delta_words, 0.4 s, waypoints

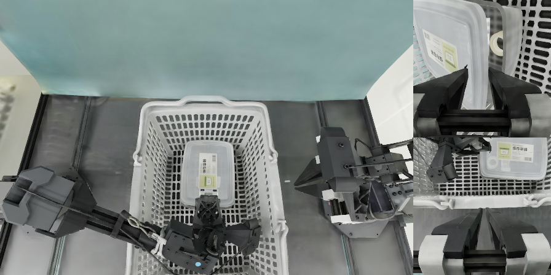R 193 496 115, -56 83 0, -1 0 100, 0. L 14 720 119, 2 76 65, -4 65 -76, 23. Camera 840, 2 92 40, 100 -2 0

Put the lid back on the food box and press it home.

R right 0 tipaway 0 L down 1 near 4 tipaway 0 open 1
